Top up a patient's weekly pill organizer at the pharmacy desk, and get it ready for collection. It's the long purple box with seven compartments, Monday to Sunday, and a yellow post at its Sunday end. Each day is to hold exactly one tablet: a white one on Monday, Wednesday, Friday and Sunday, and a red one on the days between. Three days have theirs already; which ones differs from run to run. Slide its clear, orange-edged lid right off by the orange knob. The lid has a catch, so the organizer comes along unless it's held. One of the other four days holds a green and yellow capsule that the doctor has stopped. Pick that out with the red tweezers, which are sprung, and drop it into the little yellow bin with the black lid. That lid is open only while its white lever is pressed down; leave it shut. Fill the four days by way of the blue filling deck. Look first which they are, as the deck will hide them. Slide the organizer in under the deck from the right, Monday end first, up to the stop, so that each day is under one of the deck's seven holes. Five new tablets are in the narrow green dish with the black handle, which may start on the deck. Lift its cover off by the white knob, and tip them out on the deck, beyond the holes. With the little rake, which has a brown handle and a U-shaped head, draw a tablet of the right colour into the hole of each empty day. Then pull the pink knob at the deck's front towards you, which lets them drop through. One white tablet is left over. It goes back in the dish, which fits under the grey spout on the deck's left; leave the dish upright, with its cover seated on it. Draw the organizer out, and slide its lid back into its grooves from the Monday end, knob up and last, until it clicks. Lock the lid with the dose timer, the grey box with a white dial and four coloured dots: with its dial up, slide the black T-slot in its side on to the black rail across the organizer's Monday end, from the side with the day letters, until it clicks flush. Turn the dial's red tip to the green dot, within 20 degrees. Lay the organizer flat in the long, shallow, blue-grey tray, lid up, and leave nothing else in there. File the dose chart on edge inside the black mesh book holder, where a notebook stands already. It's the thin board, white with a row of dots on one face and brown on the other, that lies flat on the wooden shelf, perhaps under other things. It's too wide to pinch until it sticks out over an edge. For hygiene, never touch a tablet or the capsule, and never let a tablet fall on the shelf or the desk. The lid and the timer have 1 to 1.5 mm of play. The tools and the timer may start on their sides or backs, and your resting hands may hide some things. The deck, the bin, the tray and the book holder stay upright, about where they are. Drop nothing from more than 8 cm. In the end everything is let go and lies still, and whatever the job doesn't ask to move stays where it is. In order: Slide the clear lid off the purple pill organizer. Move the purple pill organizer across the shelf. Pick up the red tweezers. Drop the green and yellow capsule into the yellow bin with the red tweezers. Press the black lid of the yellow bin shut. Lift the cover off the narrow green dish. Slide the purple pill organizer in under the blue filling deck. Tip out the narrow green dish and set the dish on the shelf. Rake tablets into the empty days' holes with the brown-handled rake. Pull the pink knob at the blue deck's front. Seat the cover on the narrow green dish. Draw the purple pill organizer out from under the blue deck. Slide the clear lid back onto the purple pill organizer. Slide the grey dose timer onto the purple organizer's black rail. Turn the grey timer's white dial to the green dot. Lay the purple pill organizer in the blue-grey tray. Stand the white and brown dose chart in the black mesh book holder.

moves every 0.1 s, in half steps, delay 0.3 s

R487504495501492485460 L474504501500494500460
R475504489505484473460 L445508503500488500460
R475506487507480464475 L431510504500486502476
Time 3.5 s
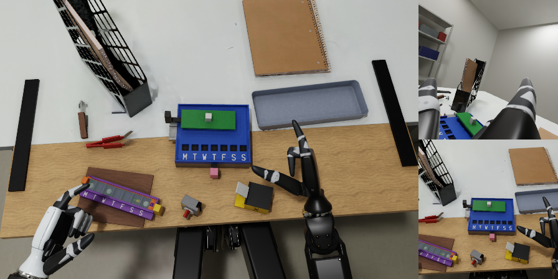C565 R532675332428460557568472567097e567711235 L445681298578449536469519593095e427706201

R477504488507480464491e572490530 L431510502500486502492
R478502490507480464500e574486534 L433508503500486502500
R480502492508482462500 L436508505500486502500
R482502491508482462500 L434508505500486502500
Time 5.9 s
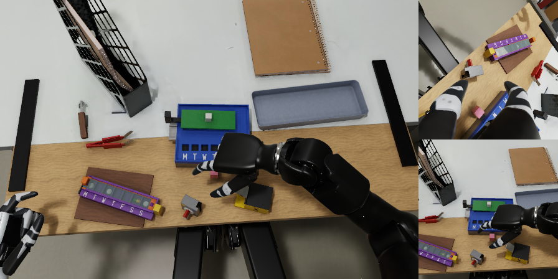C565 R497691315440579486432459561048e586680284 L418684300569449551451518585048e422704202

R455488489510478469500e439412551
R469480498509486482500
R471480500507488484500
R474492491504486481500
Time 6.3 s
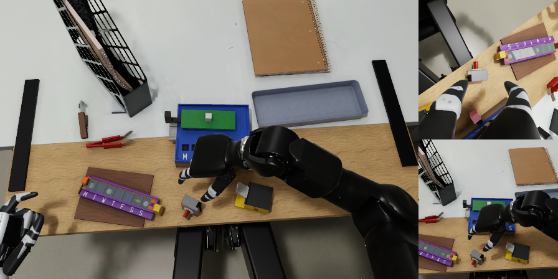C565 R491694312464591482416476549048e576669293 L418684300569449551451519585048e423704202

R473496487504484481500e456434523
R475488489502488491500e473440520
R482482504507494493500
R484486503506494489500
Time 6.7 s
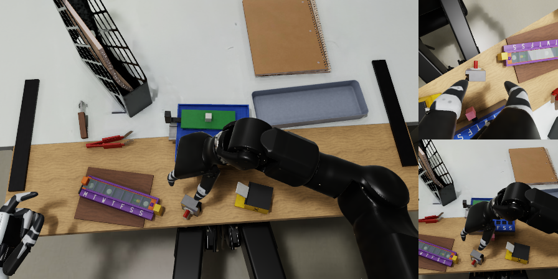C565 R487694311479596481410488541048e568660298 L418684300569449551451519585048e423704202

R483494495503490487500
R479494488503488487500e461450508
R480496490503490487500e461446508
R484486499505494493500
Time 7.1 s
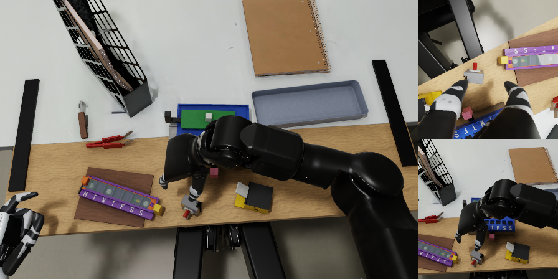C565 R484694311487598483407494536048e563651300 L418684300569449551451519585048e423704202

R488484502
R493492497
R497494496
R497494496
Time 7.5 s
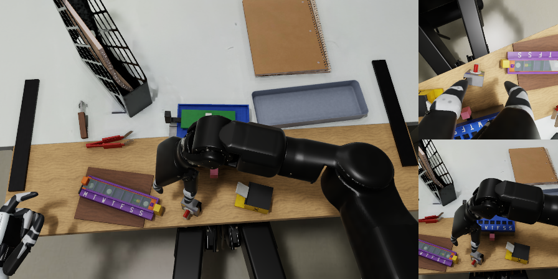C565 R482694309496599483405501532048e558645301 L418684300569449551451519585047e423704202

R497496496
hold
hold
R487520497500500500493 L503500505499504516495
R474542495500500500493 L506500511498508531495
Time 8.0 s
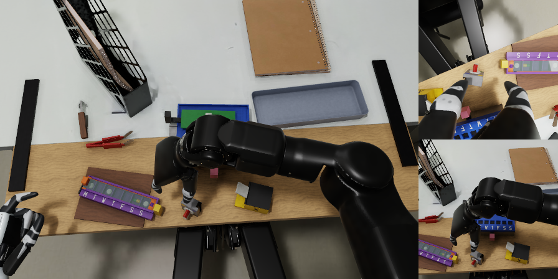C565 R482694309496598483405501531048e557645301 L418684300569449551451519585047e422704202

R466554493 L507492515499512537500
R465558489 L506488517500512539500
R465556487 L508490517500512539500
R464556485e462522483 L509490516500512541500
R477536486 L509492516500512541500
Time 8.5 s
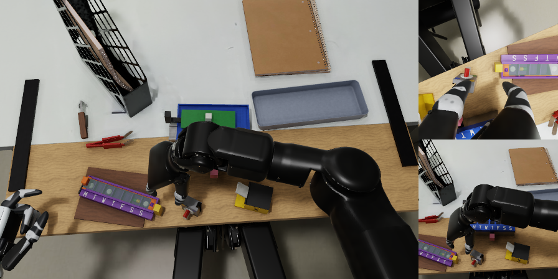C565 R477700309495598483405501532042e553648300 L419686302579464549452512587043e418701204

R488512492 L509490514500514539500
R495502497 L509490516500514539500
L508492517500514539500e468476531
L509490516502514538500e470476531
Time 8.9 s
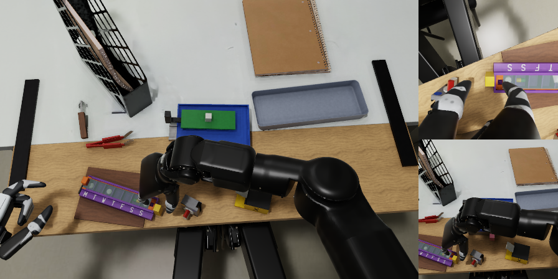C565 R472709307496599483405502531042e547652298 L420686305589488544456502590043e410697208

L510488518502512538500
L511488516500512541500
L511490516500514539500
L509490516500514539500
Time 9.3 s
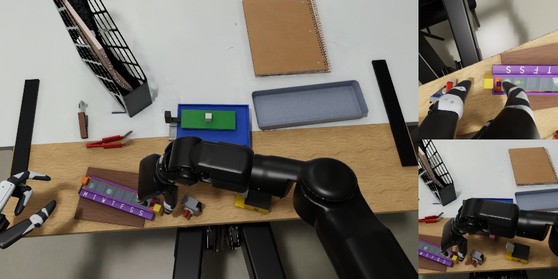C565 R472709307496598483405501531042e546652297 L422686308592513537464493593043e403692213

L508490517500512539500
L509490516500512539500
L509492516500512539500
Re501488504 L511494516500512539500
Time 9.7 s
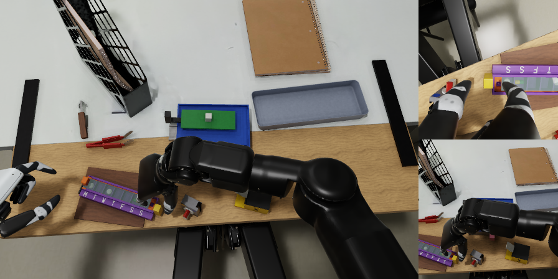C565 R472709307496598483405501531042e546652297 L423686311588538529474485596043e397686219

Re501488504 L509496516498514539500
R501496504 L511500514497514537500
L509500516499512537500
L509504514500512539500
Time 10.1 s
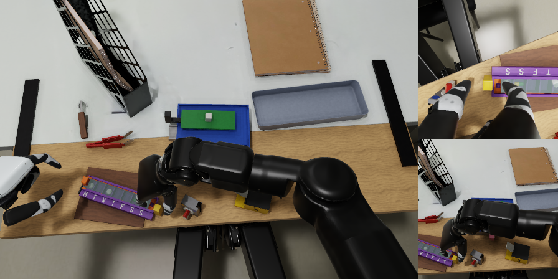C565 R472709306496598483405501530042e546651297 L425686314576561523486482597043e393680225

L509506514500512539500
L511508512499514537500
L512512510499514537500
L512516510497514537500
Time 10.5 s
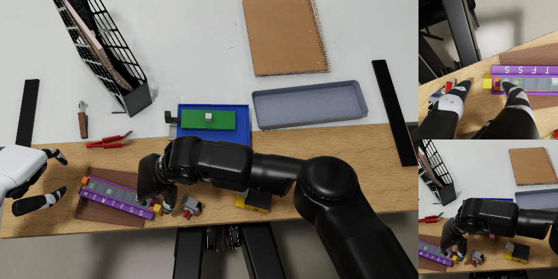C565 R471709307495598483405501530042e546650298 L426689317559579516498482598043e390675232

L514520509497514537500
L514522509499514537500
L516524509499514537500e501480535
L516528507497514537500e501478536
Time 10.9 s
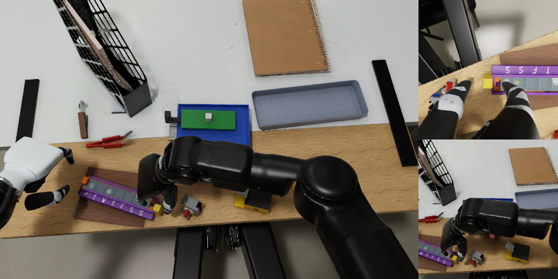C565 R472709307496598483405501530042e546650298 L427693319536592511509485598043e390672239

L511526506497514537500
L508524509497514537500
L512526508497514535500
L515518505498510521500e506486527
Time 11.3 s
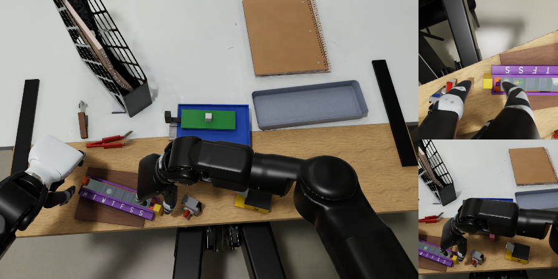C565 R472709307496598483405501530042e546650298 L428699321511599508520490597043e391670246

L513516502498506509500e497482517
L505514503500506508500
L498512502502504508500
Re501490504 L502516500499504506500
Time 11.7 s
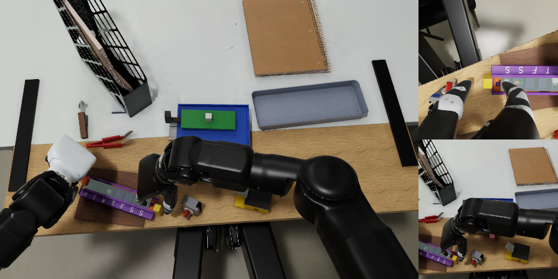C565 R472709307496598483405501530042e546650298 L430704322492600506527497596043e393670251

Re501488504 L500518500499502504500
L502520498497504505500e497490507
L504518497497504505500e495486507
L500510500
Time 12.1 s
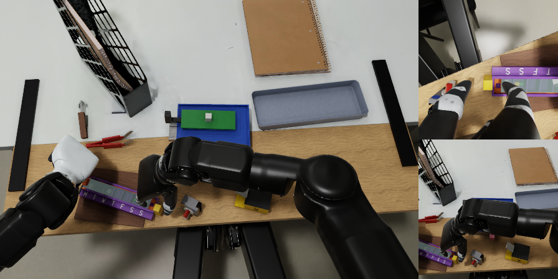C565 R472709306496598483405501530042e546650298 L429705322487599507529497596043e393669252

L496500503
hold
hold
hold
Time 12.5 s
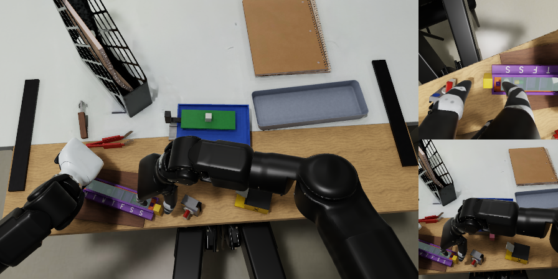C565 R472709307496598483405501530042e546649298 L431708322485599505531499595043e393668253

R500512498500500500493 L498508500502500502493
R499520496500500500493 L498514500502500502493
R499522494 L500520498498500500494
R499518494 L499518496
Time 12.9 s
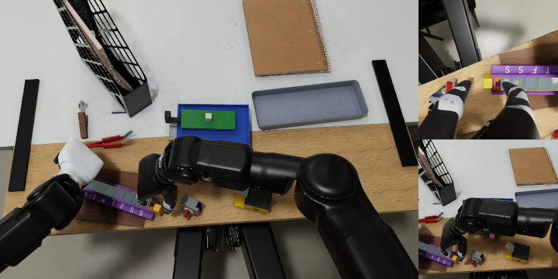C565 R472709307496598483405501530040e546649298 L430708322485599506531499595041e393668253

R499516496 L499516496
R500516498 L502518498e498496498
R500520498 L504522497e498496498
R500520498 L500520498
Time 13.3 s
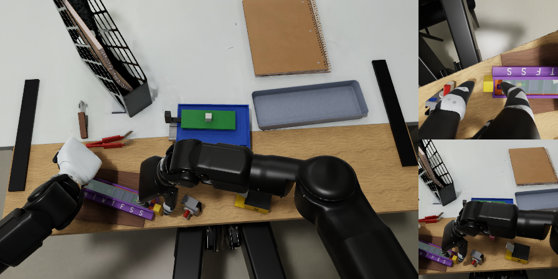C565 R472712307495598483405501531035e546650298 L429709323484598507530498595033e393668253

R500514498 L500508500
R499508496500498500493 L500504500500502500493
R500504498500498500493 L502504498500502500493
R500502498500498500487 L500504498500500500487
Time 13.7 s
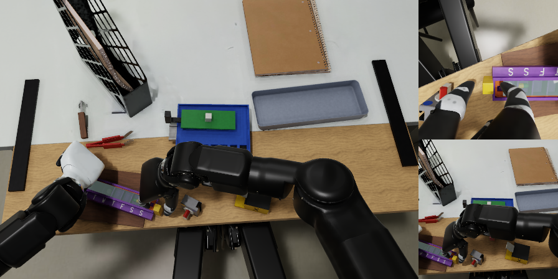C565 R472714307495598483405501532035e546652297 L429713323484599506530499595033e393668253

R500502498500498500487 L502504498500500500487
R500502498500498500491 L502502498500500498490
R500502498502500500493 L502502498500500498493
R500502498500500500494 L502502498500500500495
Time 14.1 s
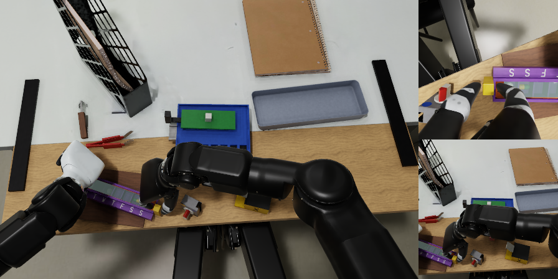C565 R472715307495598483405501531017e546652297 L430713323484598507531498595018e393668253

R500502500500500500495 L502502498500500500495
R500502500500500500495
hold
hold
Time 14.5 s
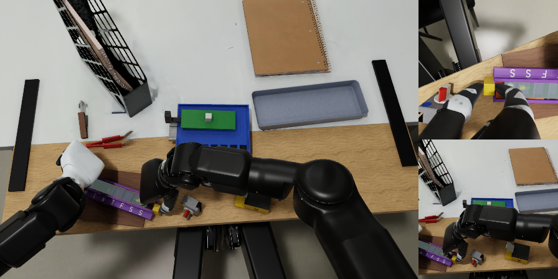C565 R472715307495598483405501531014e546652297 L429713323484598507531498595016e393668253

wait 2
L490502500498500500489
L480504502
L455504511
L430504518
L428504515499496504490
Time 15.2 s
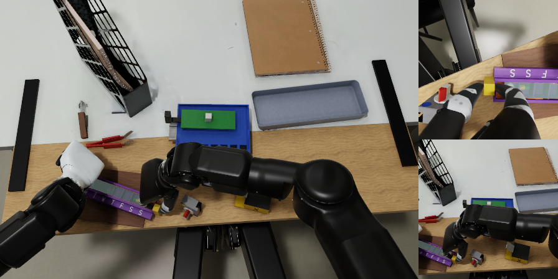C565 R472715307495598483405501531014e546652297 L429713323485599507531498595016e393668252

L428502515499496504490
L428500519
L434500516
L426498517497494505490
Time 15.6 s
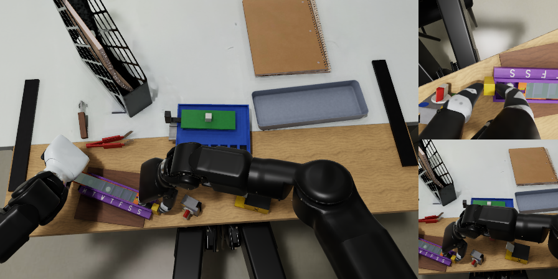C565 R471715307494598483405500531014e546652297 L420713327486599509532496595016e390664250

L427498521
L428498517499494504490
L426498515499494504490e489462506
L430498516e490458510
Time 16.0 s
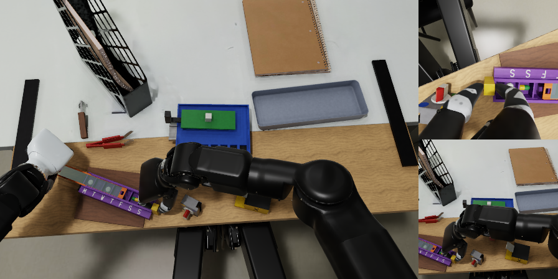C565 R471715307494598483405499531014e546652297 L411714331487599509533496594016e388661250

L419496515498494509490
R504502497 L420496510498490511490
R508504498 L414494507498486513490
R504502499 L449494508499496506490
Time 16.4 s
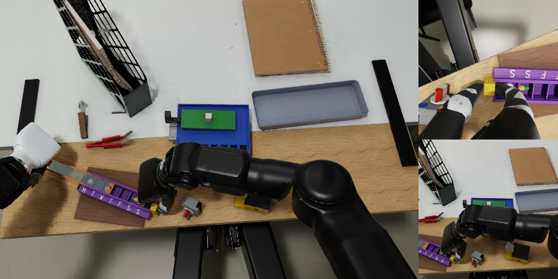C565 R470714307493598483405499532014e546652297 L405714334491599509537495593016e387656251

L457496509499498506490e497472513
L453496508499494506490e497468513
L447490509502492508490
R504502501 L442490508502490510490
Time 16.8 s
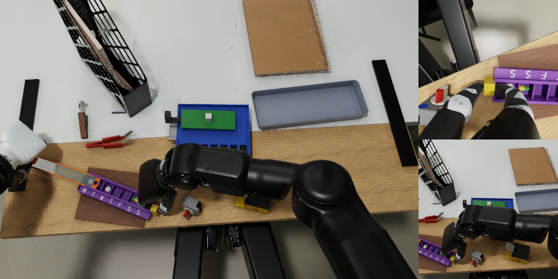C565 R471715307494598483405500531014e545652297 L396715336489599507535497594016e386654252

R504504501 L438490507500490510490
R504504501 L434490505500488512490
R506504501 L432490506500486512490e497474507
R508504498 L433490502501486514490e495474505
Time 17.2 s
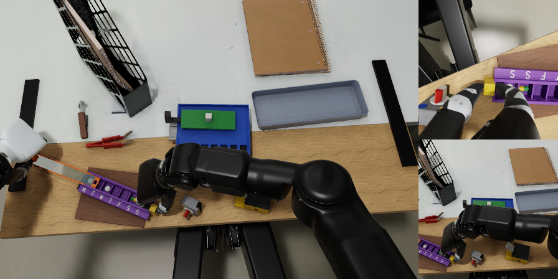C565 R470714307493598483405499531014e545652297 L396715337491599507537496593016e387651254

R508506498 L435488501503486514490
R508506498 L434488499503486514490
R508506500 L434488499503486514490
R508506500 L434488497501486514490
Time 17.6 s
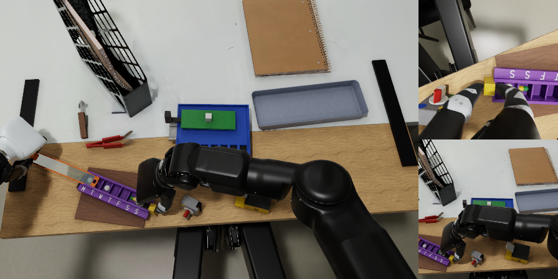C565 R470714307493598483405498531014e545652297 L396715338492599507538497593016e387649256

R508506500 L434488497501486514490
R508506498 L434488497501486514490
R508506498 L434488497501486514490
R508506498 L434488497501486514490
R508506498 L436488497503486514490
L475492499501494504490
L504500501
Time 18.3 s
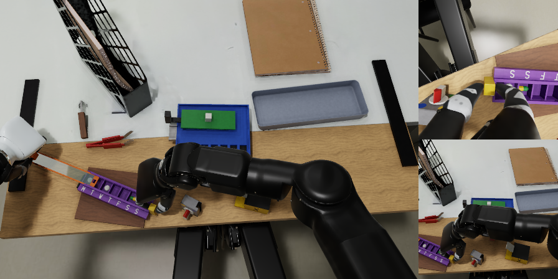C565 R470714307493598483405499531014e545652297 L393715338489599507536497593016e387649256

L511500504
L511502502
L506502501
L504502501
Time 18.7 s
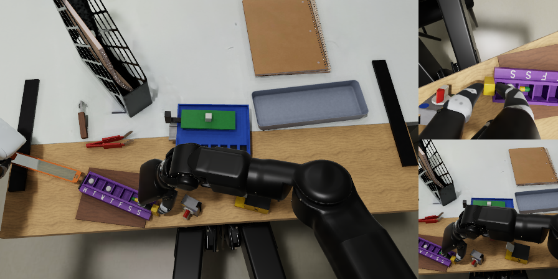C565 R471715306495598483405500531014e546652297 L384714337483598507530498596016e386648255

hold
hold
hold
hold
